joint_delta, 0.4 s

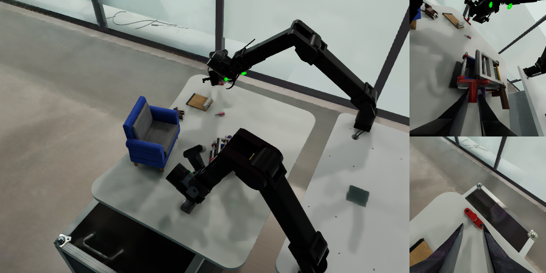R joints 6 144 105 -19 34 44, 582 -321 42, 49 -51 -71, -71 -70 2, 35. L joints -6 126 63 -2 65 24, 375 100 67, 6 -92 -39, -74 -30 60, 15. Camera 58 757 1024, 32 -58 -75, -88 -48 0

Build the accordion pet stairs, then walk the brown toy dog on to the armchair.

R485523521514484484501 L500500500500500500485
